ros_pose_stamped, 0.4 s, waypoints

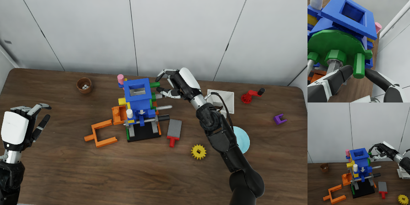R 561 -32 214, -1 88 -47, 85 26 46, 17, tips -1 137 179, -6 172 175, -16 123 108, -30 128 112, -51 130 118. L 407 321 248, 66 -46 -59, 54 -26 80, 21, tips 45 142 167, 43 180 163, 39 129 100, 54 131 101, 76 130 103. Camera 102 -56 1005, 44 4 -90, 8 -100 0
right_pose: {position: {x: 0.5614, y: -0.0319, z: 0.2140}, orientation: {x: -0.414, y: -0.752, z: -0.447, w: 0.252}}
right_gripper: {position: 0.0174}
right_thumb: {thumb_x: -0.0011, thumb_y: 0.1371, thumb_z: 0.1789}
right_index: {index_x: -0.0057, index_y: 0.1717, index_z: 0.1752}
right_middle: {middle_x: -0.0162, middle_y: 0.1228, middle_z: 0.1085}
right_ring: {ring_x: -0.0298, ring_y: 0.1283, ring_z: 0.1121}
right_little: {little_x: -0.0510, little_y: 0.1299, little_z: 0.1181}
left_pose: {position: {x: 0.4065, y: 0.3206, z: 0.2477}, orientation: {x: 0.771, y: 0.450, z: 0.190, w: 0.408}}
left_gripper: {position: 0.0207}
left_thumb: {thumb_x: 0.0448, thumb_y: 0.1418, thumb_z: 0.1667}
left_index: {index_x: 0.0433, index_y: 0.1800, index_z: 0.1629}
left_middle: {middle_x: 0.0394, middle_y: 0.1286, middle_z: 0.1003}
left_ring: {ring_x: 0.0543, ring_y: 0.1308, ring_z: 0.1013}
left_little: {little_x: 0.0760, little_y: 0.1302, little_z: 0.1030}

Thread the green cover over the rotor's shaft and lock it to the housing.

right_pose: {position: {x: 0.5628, y: -0.0283, z: 0.2093}, orientation: {x: -0.447, y: -0.742, z: -0.401, w: 0.297}}
right_gripper: {position: 0.0000}
right_thumb: {thumb_x: -0.0012, thumb_y: 0.1369, thumb_z: 0.1790}
right_index: {index_x: -0.0057, index_y: 0.1712, index_z: 0.1750}
right_middle: {middle_x: -0.0162, middle_y: 0.1229, middle_z: 0.1084}
left_pose: {position: {x: 0.4064, y: 0.3204, z: 0.2475}, orientation: {x: 0.772, y: 0.450, z: 0.189, w: 0.408}}
left_gripper: {position: 0.0248}
left_thumb: {thumb_x: 0.0448, thumb_y: 0.1418, thumb_z: 0.1666}
left_index: {index_x: 0.0433, index_y: 0.1799, index_z: 0.1629}
